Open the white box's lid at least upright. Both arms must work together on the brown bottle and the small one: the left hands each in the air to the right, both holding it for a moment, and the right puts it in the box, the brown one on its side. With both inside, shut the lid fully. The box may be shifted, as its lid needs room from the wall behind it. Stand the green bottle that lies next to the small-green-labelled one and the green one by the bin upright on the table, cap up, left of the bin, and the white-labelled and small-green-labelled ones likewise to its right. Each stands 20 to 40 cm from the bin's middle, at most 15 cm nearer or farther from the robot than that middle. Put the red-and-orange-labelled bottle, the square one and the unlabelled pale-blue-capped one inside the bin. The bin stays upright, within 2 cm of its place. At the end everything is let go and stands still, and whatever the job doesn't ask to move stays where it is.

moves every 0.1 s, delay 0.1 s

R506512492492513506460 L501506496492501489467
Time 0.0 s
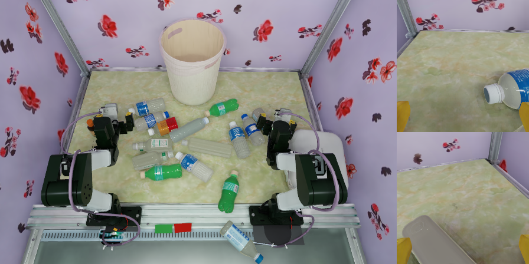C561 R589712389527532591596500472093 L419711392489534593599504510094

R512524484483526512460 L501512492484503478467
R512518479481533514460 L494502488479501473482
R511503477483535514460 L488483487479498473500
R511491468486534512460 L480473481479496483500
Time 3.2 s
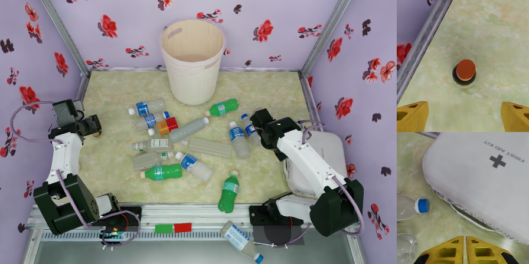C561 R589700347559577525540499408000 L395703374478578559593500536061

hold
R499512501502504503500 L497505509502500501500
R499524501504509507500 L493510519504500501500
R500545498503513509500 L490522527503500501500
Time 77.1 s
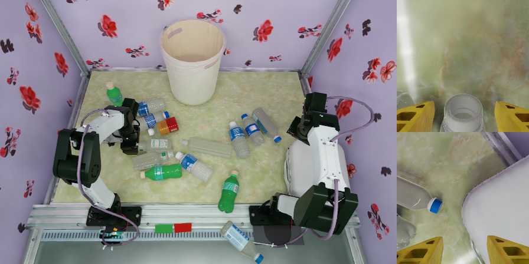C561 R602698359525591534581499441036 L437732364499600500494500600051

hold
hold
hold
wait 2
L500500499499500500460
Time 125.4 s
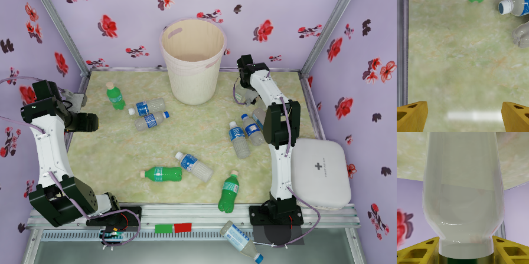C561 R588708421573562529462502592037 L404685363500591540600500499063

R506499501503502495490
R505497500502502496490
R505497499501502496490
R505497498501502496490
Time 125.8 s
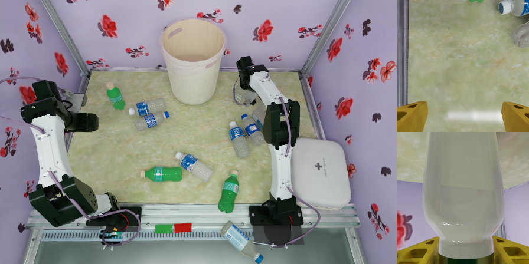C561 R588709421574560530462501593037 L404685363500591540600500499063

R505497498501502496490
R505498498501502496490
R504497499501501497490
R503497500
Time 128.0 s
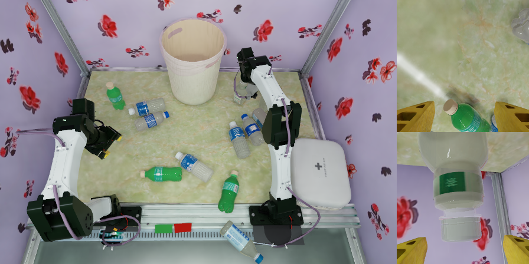C561 R588695420575559531468491594065 L428701348518596521553472580050

R495481468528524539500 L545523462474453478500
R500494462527529540500 L540520465475459482500
R505506462525534541500 L535517469477465485500
R506512464525537540500 L526512476482475489500
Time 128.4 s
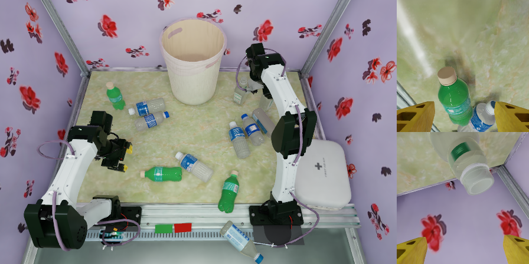C561 R588687409563571532496462592065 L440709337529595509513487598050

R504513466525539540500 L519509481486482492500
R503511467525541539500 L512504487491490495500
R502508469526542538500 L508502490494496497500
R501507469526544536500 L506500492495498498500
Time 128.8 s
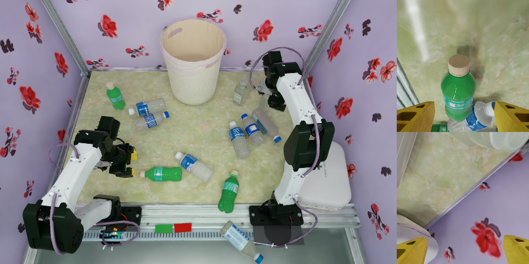C561 R593691395551582526544449574065 L445712334533594505496496600050

R500508469525544535500 L505500492496499498500
R500508470525545534500 L505500492496500498500
R500508471524546533500 L504500492496500498500
R500508472524546532500 L504501492496500498500
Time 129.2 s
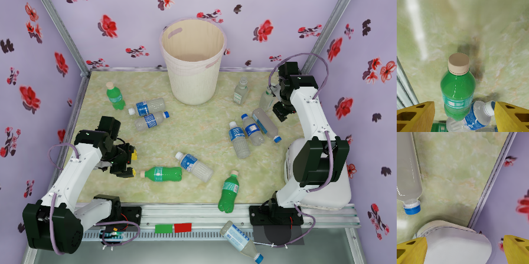C561 R597693381540588525582454534065 L445712334534594505496497600050

R499508474524546531500 L502501492496500499500
R499508474524546530500 L501501493496500499500
R500507475524546529500 L500501494
R499506478522542526500 L500501496
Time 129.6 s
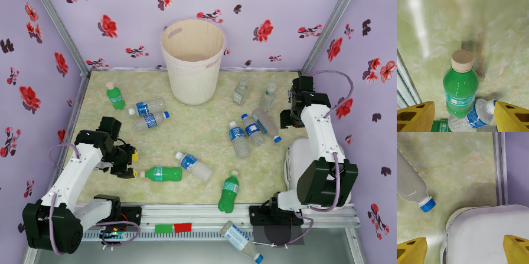C561 R601696368532591526594471484065 L446712332536593503495499600050

R499505481520537523500 L499501497
R497504488516527518500
R497503493512518514500
R495501501509510510500
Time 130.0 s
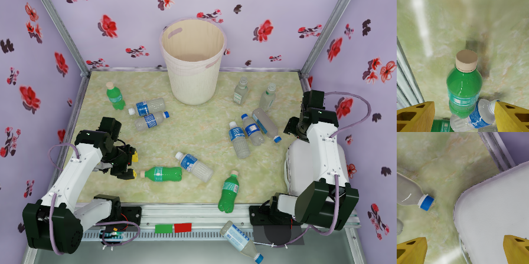C561 R604698359529591529585490448065 L446712332536593501495500600050

R494500506507505508500
R493499509506502506500
R493499509505500506500
R493499508504500506500
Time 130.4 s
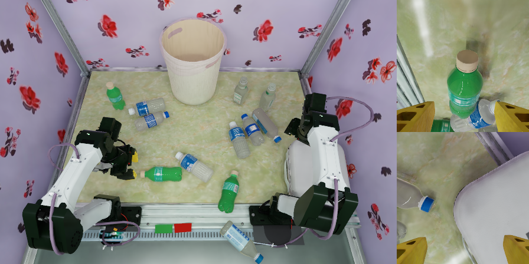C561 R604699358529591530581494442065 L446712331536593501495501600050

R493499507504499505500
R495499506503500504500
R497499505503500503500
R498499503
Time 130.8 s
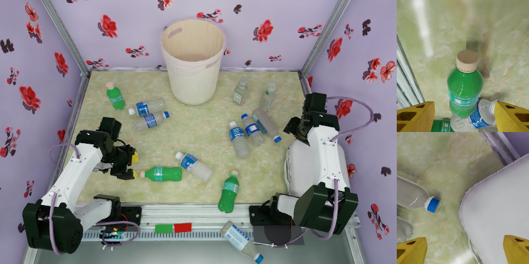C561 R603699359525591533581498442065 L446712331536593501495501600050

R499499502
hold
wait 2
L504511507503502500500
L507523513505503500500
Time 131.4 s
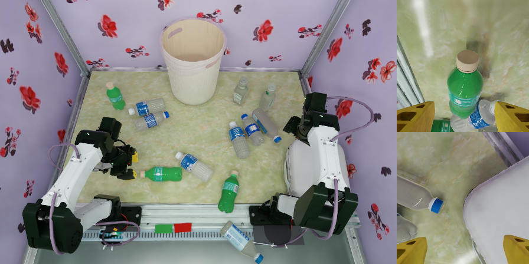C561 R602698360524591534581500442065 L446713331536593501496501600050

L509533514505503500500
L511535516507503499500
L509530516507501499500
L508526516507499499500
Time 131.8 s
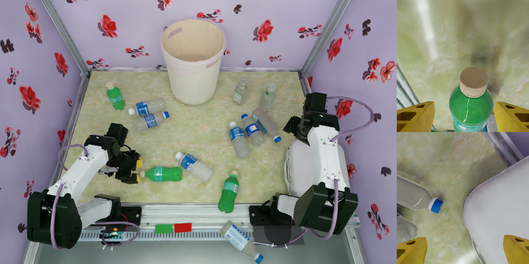C561 R602698360524591534581500442065 L448724330535594496500504600050

L507521513505499500500
L506519509504499500500
L504511509504498500500
L502505510504498500500
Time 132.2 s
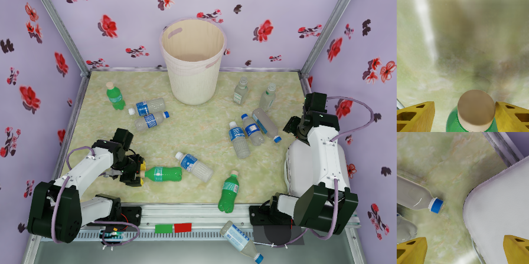C561 R602698360524591534581500442065 L450731330535594496502504600050

L502500511504498500500
L501499510504498500500
L501499509503498500500
L501498508503498500500
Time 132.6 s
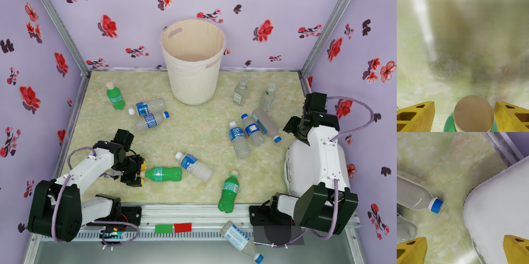C561 R602698360524591534581500442065 L450732330535593497501503600050

L501499507503499500500
L500499506
L500499504
L500499502
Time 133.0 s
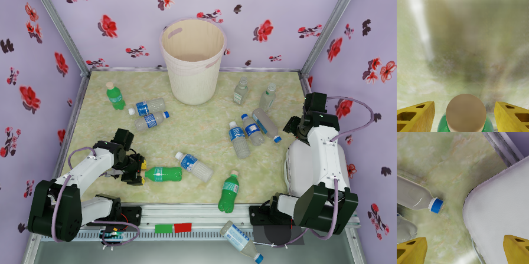C561 R602698360524591534581500442065 L450732332536593499500501600050

hold
hold
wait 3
L499499501500500501460
L500499501500500500460
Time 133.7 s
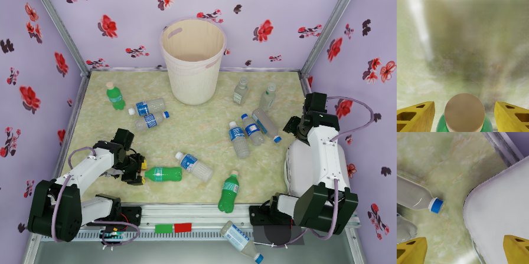C561 R602698360524591534581500442065 L450732332536593499500501600041

L500499501500500500469
L500499501500500500472
L500499501500500500472
L500499501500500500472
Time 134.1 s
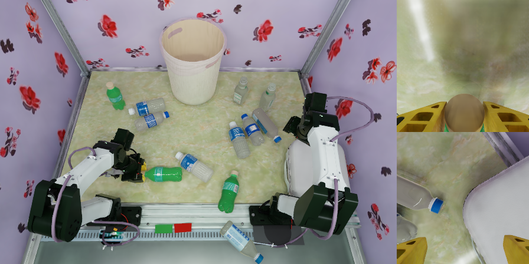C561 R602698360524591534581500442065 L450732332536593499500501600029

L499499499
L499499496498500501490
L496489492497500501490
L494479487496500501490
L492466484495501501490
L491459480495502501490
L487448489501504502490
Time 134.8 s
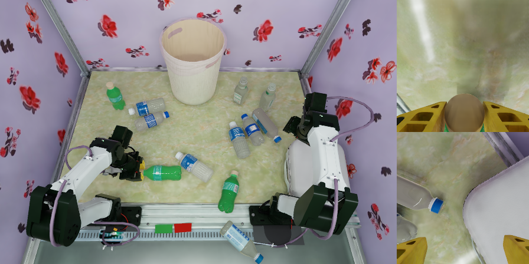C561 R602698360524591534581500442065 L450725332535594499500501600029

L484440496506507503490
L483443532522514508490
L483452562535520513490
L483462580540522518490
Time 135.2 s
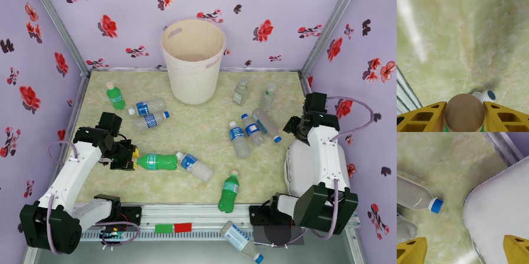C561 R602698360524591534581500442065 L447706338533594512506486599029

L482465592543522521490
L481460600545521523490
L480454603546519525490
L480449604546518528490
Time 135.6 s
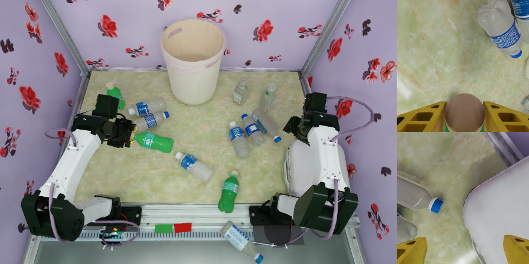C561 R602698360524591534581500442065 L443697362523589539530456584029

L479445605546517531490
L478441605546515535490
L476436605547514538490
L475435601546512543490
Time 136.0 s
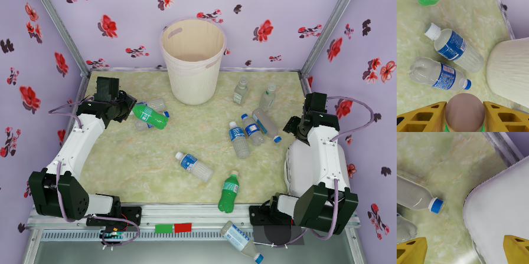C561 R602698360524591534581500442065 L440687390511574566556441557029

L474434598545511547490
L475445588538511553490
L477455579532511556490
L481475564524511554490
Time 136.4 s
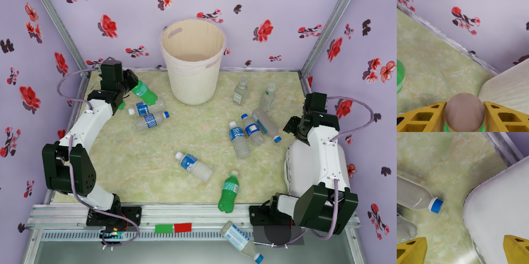C561 R602698360524591534581500442065 L436680416498552585585456529029

L486491553517511551490
L489509537513507536490
L492521526511504523490
L492524515510502512490
